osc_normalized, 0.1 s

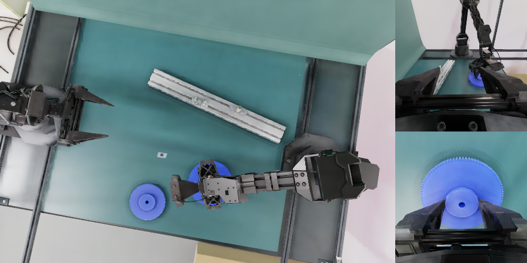R -121 -132 40, 0 -1 -100, 94 34 -1, 60. L 2 176 308, 2 -100 -3, -100 -2 1, 73. Camera -68 -87 1115, 10 2 -99, 18 -98 0

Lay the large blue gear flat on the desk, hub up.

[0.002, 0.000, -0.006, 0.000, 0.000, 0.000, 0.48, 0.000, 0.000, 0.000, 0.000, 0.000, 0.000, -0.98]
